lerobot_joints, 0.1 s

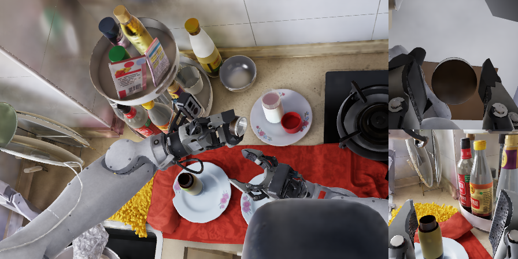R joints -33 -63 0 -105 -36 10 -24, 339 170 233, 35 89 29, 94 -34 -7, 69. L joints 118 15 -105 -116 -107 -23 -43, 400 158 358, 36 -93 8, 18 15 97, 43. Camera 117 -10 1131, 31 30 -90, 10 -96 -28
{"right_j1.pos": -33.2, "right_j2.pos": -62.6, "right_j3.pos": -0.2, "right_j4.pos": -105.3, "right_j5.pos": -36.0, "right_j6.pos": 10.0, "right_j7.pos": -24.1, "right_grip.pos": 57, "left_j1.pos": 117.7, "left_j2.pos": 15.3, "left_j3.pos": -105.5, "left_j4.pos": -115.6, "left_j5.pos": -106.8, "left_j6.pos": -22.6, "left_j7.pos": -43.4, "left_grip.pos": 36}

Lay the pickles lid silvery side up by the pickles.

{"right_j1.pos": -32.9, "right_j2.pos": -58.8, "right_j3.pos": 3.7, "right_j4.pos": -107.5, "right_j5.pos": -33.9, "right_j6.pos": 6.3, "right_j7.pos": -29.9, "right_grip.pos": 57, "left_j1.pos": 117.7, "left_j2.pos": 15.3, "left_j3.pos": -105.5, "left_j4.pos": -115.6, "left_j5.pos": -106.8, "left_j6.pos": -22.6, "left_j7.pos": -43.4, "left_grip.pos": 0}
